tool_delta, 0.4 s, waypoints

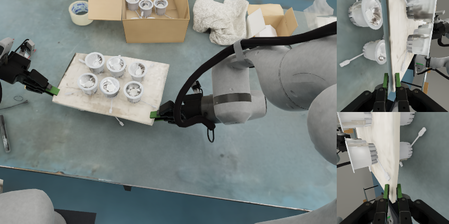R 15 787 382, -89 46 8, 46 89 -4, 12. L -324 776 455, 85 47 -23, 45 -88 -15, 11. Camera 888, 7 89 45, 100 -7 0

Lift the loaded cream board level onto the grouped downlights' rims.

R516518533500500500488 L492455502497497498489
